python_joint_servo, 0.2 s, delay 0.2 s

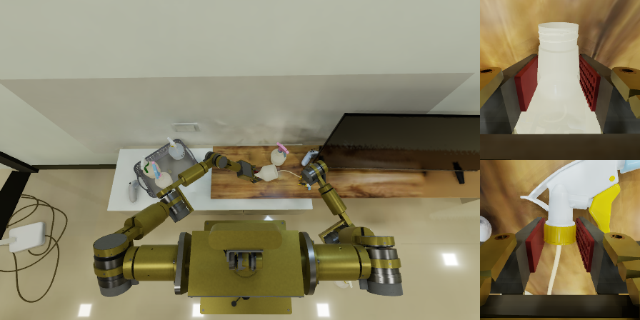R joints -82 87 -121 98 2 -93 -42, 464 -338 21, 19 4 -98, -94 28 -17, 30. L joints -126 -107 145 -31 128 -43 54, 478 -84 24, 8 -56 -83, 99 14 0, 35. Camera -9 2 1410, 39 2 -92, 0 -100 -2
right.servo_j([-1.436, 1.526, -2.109, 1.716, 0.038, -1.628, -0.739])
right.gripper.move(0.030)
left.servo_j([-2.203, -1.869, 2.529, -0.547, 2.241, -0.745, 0.949])
left.gripper.move(0.035)

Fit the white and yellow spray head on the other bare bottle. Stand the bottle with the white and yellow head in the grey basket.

right.servo_j([-1.430, 1.527, -2.109, 1.738, 0.040, -1.655, -0.738])
right.gripper.move(0.000)
left.servo_j([-2.203, -1.870, 2.529, -0.546, 2.241, -0.745, 0.949])
left.gripper.move(0.000)
